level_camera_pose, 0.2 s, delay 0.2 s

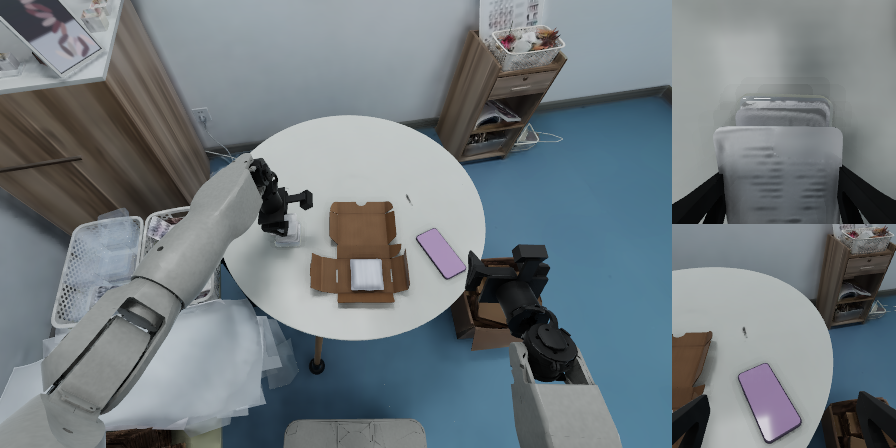R 314 600 288, 2 36 93, 100 0 -2, 89. L -147 772 471, 19 98 -2, 5 -3 -100, 63. Base. Camera 834, 0 85 52, 100 0 0
R578650322502536593600500498089 L463693368519598498505497400063 B500500500

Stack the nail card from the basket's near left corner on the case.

L463696368519598497505496400022
